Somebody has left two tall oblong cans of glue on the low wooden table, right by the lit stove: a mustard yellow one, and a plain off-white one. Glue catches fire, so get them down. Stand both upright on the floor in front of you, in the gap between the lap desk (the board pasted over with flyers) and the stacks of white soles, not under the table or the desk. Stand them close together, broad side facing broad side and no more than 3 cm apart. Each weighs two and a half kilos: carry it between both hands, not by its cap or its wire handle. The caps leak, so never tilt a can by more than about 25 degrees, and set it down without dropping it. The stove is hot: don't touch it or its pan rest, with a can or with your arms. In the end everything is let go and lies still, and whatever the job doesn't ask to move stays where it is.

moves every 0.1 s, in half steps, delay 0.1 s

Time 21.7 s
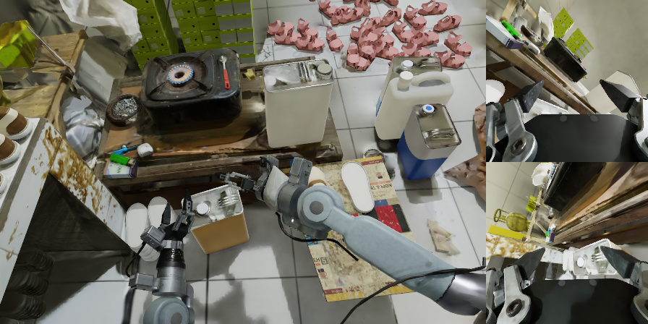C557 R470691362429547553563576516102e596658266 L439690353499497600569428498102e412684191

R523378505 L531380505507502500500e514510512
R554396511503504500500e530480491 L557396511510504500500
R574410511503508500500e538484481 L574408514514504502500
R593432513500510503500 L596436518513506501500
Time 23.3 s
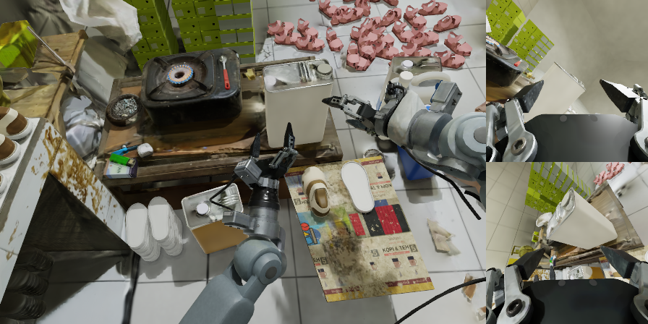C557 R537652382441547566563578501102e621638252 L504651374517477596568433472102e434690234

R509494547e490478531 L502494550488504501500e479476564
R501496526 L495498528493502500500e471482543
R500496510 L495494511
R497496502
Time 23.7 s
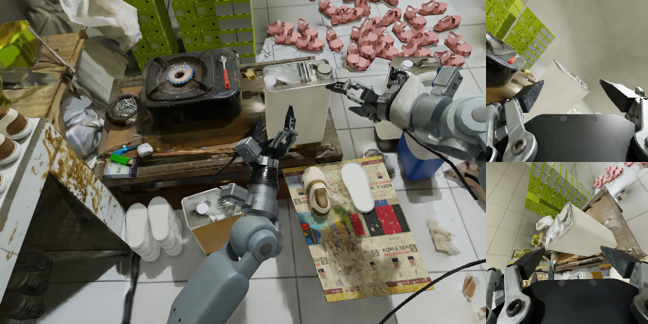C557 R540651389442546567563578501102e619636257 L505650382520484597568431474102e432687244

R496496501
R496494501
R497496500
hold
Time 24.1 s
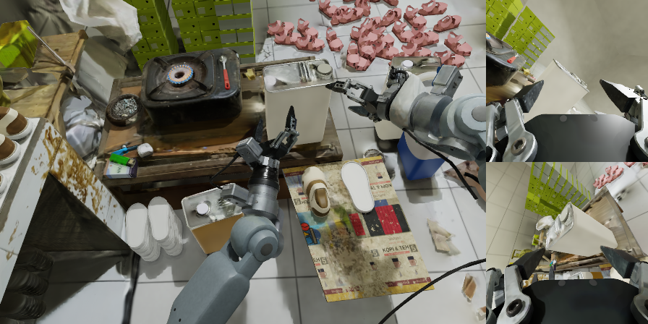C557 R539651390442546567563578501102e619636258 L506650382520484597568431474102e432687245

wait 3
R500500520503500500500 L501500522
R499500540508500501500 L502502540502498499500
R496502567506500501500 L502502568
R493508583503502500500e460484561 L500506586e502464575
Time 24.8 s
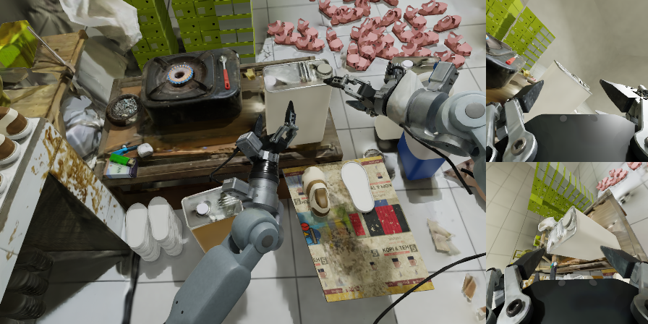C557 R538650395441543568562578504102e616636261 L506650388520483597568431474102e433685249

R487504585e456476563 L498506590e498456580
R492510579 L506504581
R490506559 L515508558
R491504543 L513506542
